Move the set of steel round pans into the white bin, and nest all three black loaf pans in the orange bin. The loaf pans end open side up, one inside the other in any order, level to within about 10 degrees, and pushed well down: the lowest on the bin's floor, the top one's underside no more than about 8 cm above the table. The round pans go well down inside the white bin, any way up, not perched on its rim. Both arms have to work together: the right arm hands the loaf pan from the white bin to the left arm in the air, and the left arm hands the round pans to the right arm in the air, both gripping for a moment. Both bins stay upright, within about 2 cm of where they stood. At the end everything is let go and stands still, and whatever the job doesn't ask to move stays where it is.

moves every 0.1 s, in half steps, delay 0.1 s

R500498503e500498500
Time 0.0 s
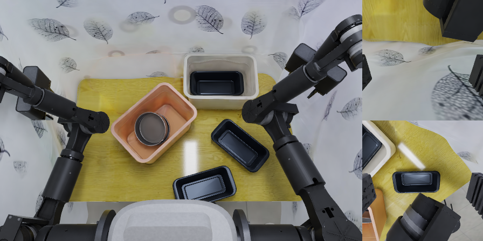C570 R590693348502600500573498431080e557697328 L383708338499600502502502400080e420711325

R499492506500498497500e500494500
R498486514501494494500e500490500
R497478522501492492500e500484500
R495470529501490489500e497476500
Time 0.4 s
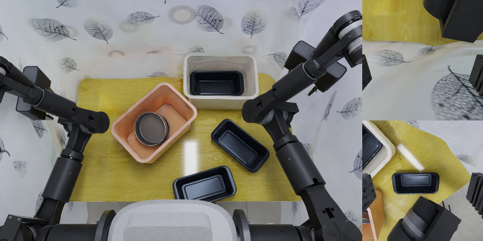C570 R590691351506600500575496434080e557694328 L383708338499600502502502400080e420711325

R491464537502486486500e497470500
R486458544503484485500e496466498
R483452549505482483500e498460497
R477448554503480482500e498456497
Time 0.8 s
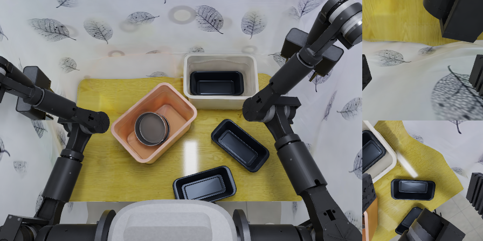C570 R588683361517599504581488443080e556688328 L383708338499600502502502400080e420711325

R469444558503480482500e496452495
R463442560505478481500e497448492
R456442561505478481500e495446491
R445446559505478481500e496442488
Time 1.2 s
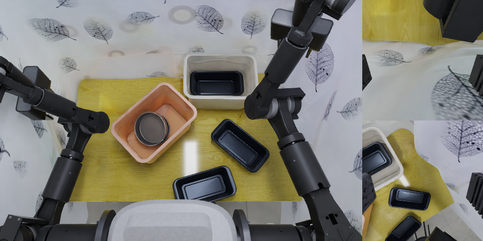C570 R580672374529595510587478456080e555678326 L383708338499600502502502400080e420711325

R438450557505478481500e494442487
R434456552505478483500e495440484
R429462546503480485500e495436481
R427470540503482488500e495434478
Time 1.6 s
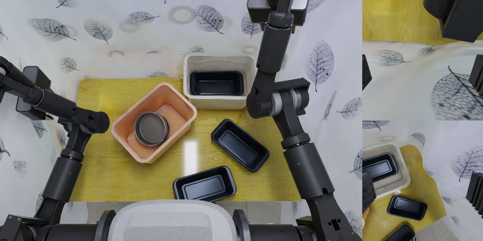C570 R565664387537591519590469470080e554666323 L383708338499600502502502400080e420711325

R425480531503484490500e494434474
R429492523501488492500e495436471
R433502515498492494500e495434468
R440510505498496497500e495432465
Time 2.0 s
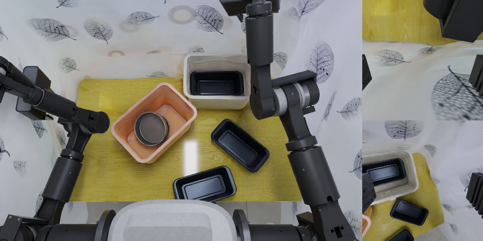C570 R549664393539589524591465478080e553654317 L383708338499600502502502400080e420711325

R447518494496498501500e495440465
R461526490496504501500e496440463
R469532481494508505500e496440460
R482532474495514507500e496444460
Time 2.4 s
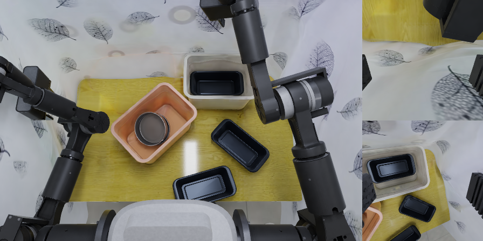C570 R539670391537591520592467478080e551641310 L383708338499600502502502400080e420711325

R484538467493518511500e498446458
R503534465495524509500e498450458
R494540461492524516500e496454457
R516532462497530512500e494456454
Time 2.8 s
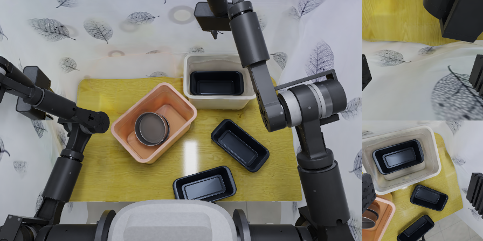C570 R534680384529595510591476466080e550631302 L383708338499600502502502400080e420711325

R520530461498532514500e494454451
R520524458498534514500e497458454
R523522461498536514500e499464460
R523520464500536516500e500468462
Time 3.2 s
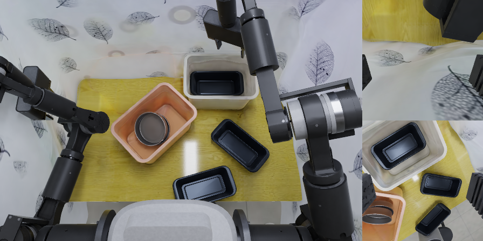C570 R537687376520598503582485444080e550623293 L383708338499600502502502400080e420711325

R524516466500536516500e499470463
R523510468501534514500e498474466
R524508473502532512500e499478467
R523506477502530512500e500480472
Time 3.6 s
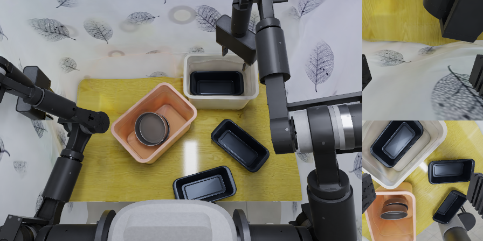C570 R541691370509600499566494426080e549618286 L383708338499600502502502400080e420711325

R519504482502526512500e498484476
R518500483502522509500e498486478
R516500488502518506500e499490483
R511500491501514504500e501492489
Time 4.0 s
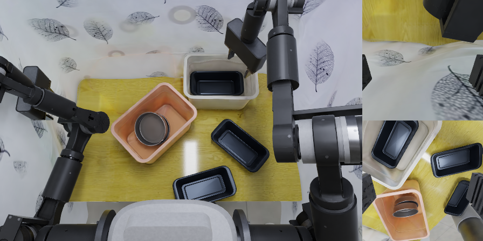C570 R544692367501600500554499416080e549615281 L383708338499600502502502400080e420711325

R506498495500508503500e501496494
R504496499e502498499
R506498501
R504498502
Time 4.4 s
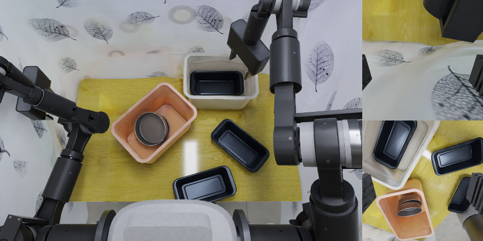C570 R544692366500600500551500414080e549614280 L383708338498600502502502400080e420711325

R503498500
R503496500
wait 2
L500498503e500498500
L501494507500504503500e501496502
L500486513499508506500e501490502
L499478521499512508500e502484503
L501470530502514512500e502478503
L503462536501518514500e504474505
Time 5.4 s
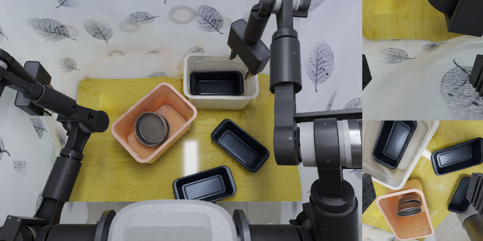C570 R544692366500600500551500414080e549614280 L383704342493600502494502400080e420708326

L508456542500522516500e505468503
L510450548499524518500e505464503
L512444554501526520500e505460503
L519440559499528521500e507456502
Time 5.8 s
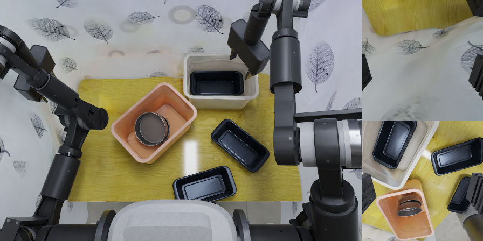C570 R544692366500600500551500414080e549614280 L384694353480598505476500403080e421701326

L526436561500530523500e507452502
L531432565499532524500e508448501
L538430567499534524500e509444498
L546430568499536524500e509442498
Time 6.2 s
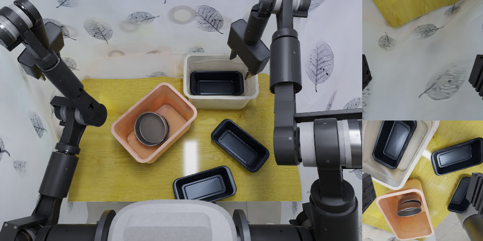C570 R544692366500600500551500414080e549614280 L391681367466593510454493412080e422691326

L552434566497534525500e509440495
L555438563497534525500e509438493
L561442561496534524500e510436490
L566448554495532522500e508434488
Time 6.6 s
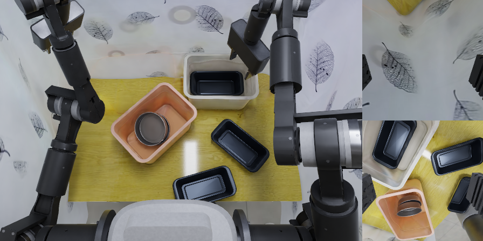C570 R544692366500600500551500414080e549614280 L400670379455587518437483424080e424681325

L567456549493530521500e509432485
L566466544492528519500e509432483
L564476539490528516500e509432480
L559486529488524514500e510432477
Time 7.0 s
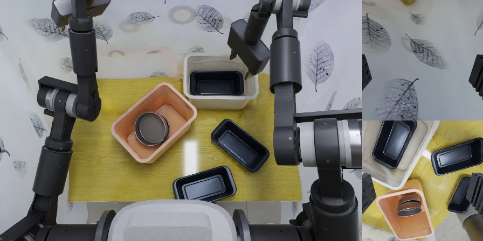C570 R544692366500600500551500414080e549614280 L416663391447581525423468444080e426666322

L553494522487520513500e510434474
L544504514486518508500e510434471
L534510504487514506500e509438470
L532520498486512501500e509438467
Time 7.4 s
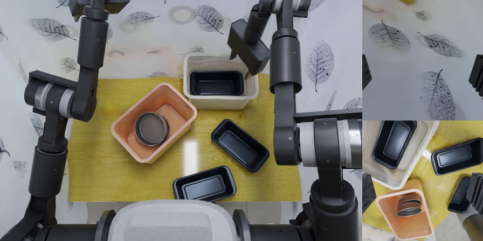C570 R544692366500600500551500414080e549614280 L426664395446580524419458459080e428653316

L524526491483508498500e507438467
L516530482483504495500e511442466
L501530479485496494500e514440460
L488524472489492493500e514438453
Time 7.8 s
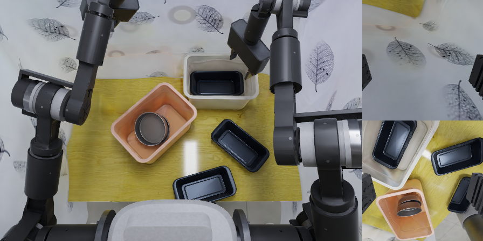C570 R544692366500600500551500414080e549614280 L431672392451585516415457468080e429641309

L481524467491490492500e507438454
L492528458490490485500e505446455
L483526460492484483500e506452457
L482524455493482482500e508458458
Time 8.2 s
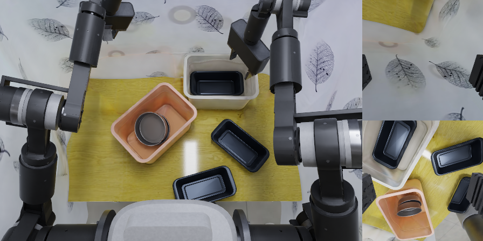C570 R544692366500600500551500414080e549614280 L428678385458591507414463464080e431630300

L482524455495482481500e508458455
L484520454497480480500e506460457
L485516456499478480500e505464458
L486514457499478480500e506468459
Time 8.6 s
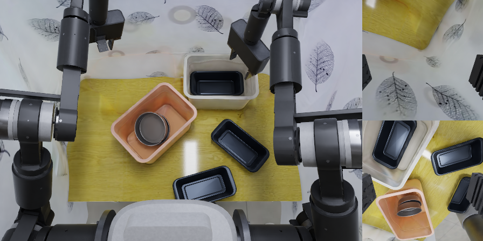C570 R544692366500600500551500414080e549614280 L425684376472596500416475452080e432623292

L487512462501480482500e506472462
L490510465502480480500e504474463
L492508468503480482500e503476465
L492506471503480485500e503480469
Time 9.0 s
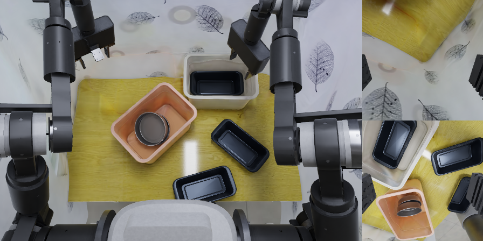C570 R544692366500600500551500414080e549614280 L424687369486599498421488440080e433617285

L494504474503482485500e503484472
L495502478503484485500e503486475
L496502483503486488500e502488480
L497500487502490493500e502492483
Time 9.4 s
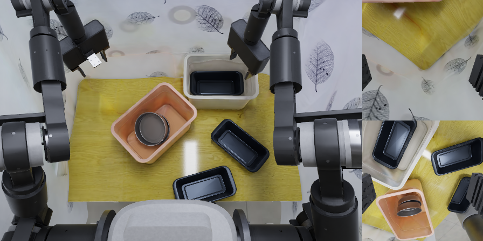C570 R544692366500600500551500414080e549614280 L423688364497600499427497431080e434614280

L497500490502494496500e501494489
L498500494502496496500e499496493
Le500498497
hold
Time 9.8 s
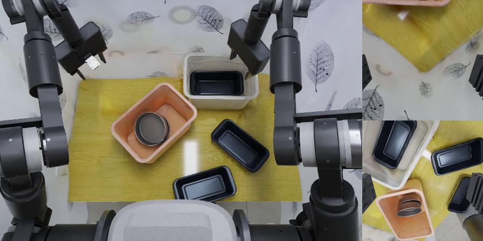C570 R544692366500600500551500414080e549614280 L423688363500600500430500429080e434613278

hold
hold
hold
R499512493500492500460
R500522487500486503460
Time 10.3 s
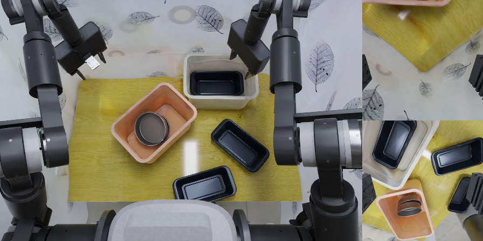C570 R545693366500600500552500415065e550613280 L423688363500600500430500429080e434613278

R498546468497470505476e526478487
R498566456494454505494e538472487
R494584441491440507500
R493600434491432507500
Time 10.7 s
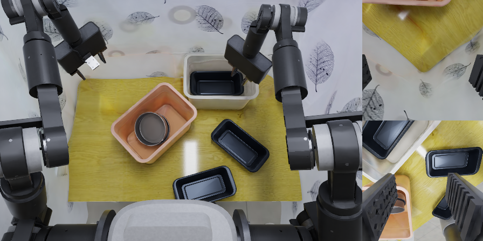C570 R544706358498600496578499437041e554610278 L423688363500600500430500429080e434613278

R494606428489432506500
R495606427488432504500e550492524
R495608427487430503500e551500536
R490606426485428504500
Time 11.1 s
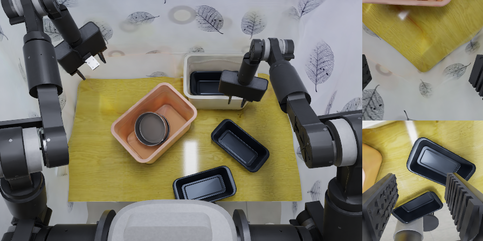C570 R544728344500599489599499485041e559609281 L423688363500600500430500429080e434613278

R494608428487430500500
R494608428487430500500
R495608427488428497500e503534552
R495608427489428496500e493540552
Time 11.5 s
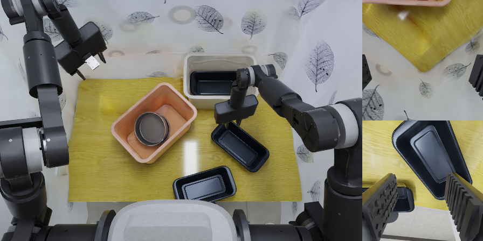C570 R544750330510598483592497539041e561614289 L423688363500600500430500429080e434613278

R492594435488438497500
R495582443489448496500
R497556461495464497500
R499536473498478497500
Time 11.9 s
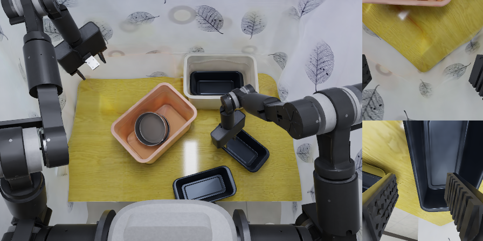C570 R544766319519597482571499571041e558621297 L423688363500600500430500429080e434613278

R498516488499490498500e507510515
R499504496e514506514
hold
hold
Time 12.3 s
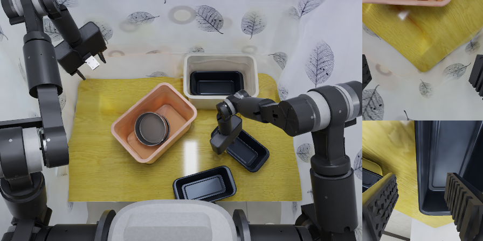C570 R543768318520596483567499574041e557623299 L423688363500600500430500429080e434613278

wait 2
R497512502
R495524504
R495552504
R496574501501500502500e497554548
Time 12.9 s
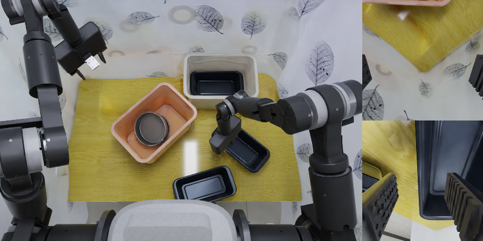C570 R542773319520597484567499574041e557627302 L423688363500600500430500429080e434613278

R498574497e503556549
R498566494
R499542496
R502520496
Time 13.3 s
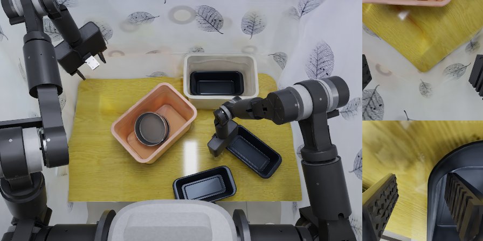C570 R542786318519597484568499574041e556635309 L423688363500600500430500429080e434613278

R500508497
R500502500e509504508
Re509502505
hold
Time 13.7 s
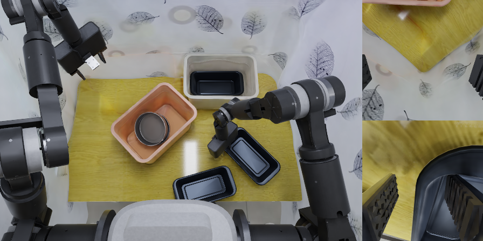C570 R542787318520597484568499574041e556637310 L423688363500600500430500429080e434613278

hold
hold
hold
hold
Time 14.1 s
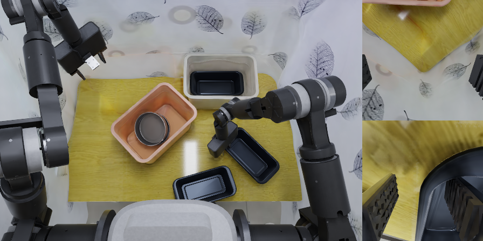C570 R542787318519597484567499574041e556637310 L423688363500600500430500429080e434613278

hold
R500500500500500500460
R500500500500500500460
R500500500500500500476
